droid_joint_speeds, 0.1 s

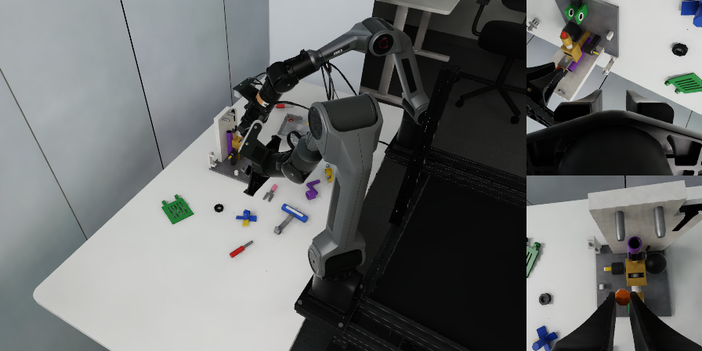R joints 42 120 -90 -22 43 55, 413 -21 147, 44 7 -89, 0 -100 -8, 13. L joints -39 93 -26 -34 -31 -17, 319 114 162, 77 -29 -57, -2 88 -47, 27. Camera -106 758 851, 37 -63 -69, -86 -51 0

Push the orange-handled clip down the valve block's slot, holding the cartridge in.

[-0.02, 0.04, 0.04, -0.11, -0.08, -0.03, 1.00, -0.40, 0.49, -0.23, -0.30, -0.49, -0.17, 0.74]
